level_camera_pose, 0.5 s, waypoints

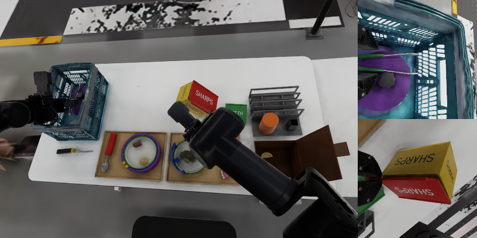R 1 754 346, 15 74 66, 70 -55 46, 4. L -616 781 478, -14 80 58, 99 14 5, 40. Camera 858, -15 90 41, 99 16 0
R500688337515574566570445546004 L346695370486580558599514505040

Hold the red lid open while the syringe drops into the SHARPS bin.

R499687338516575565563442551000 L346695370486581557599514504040
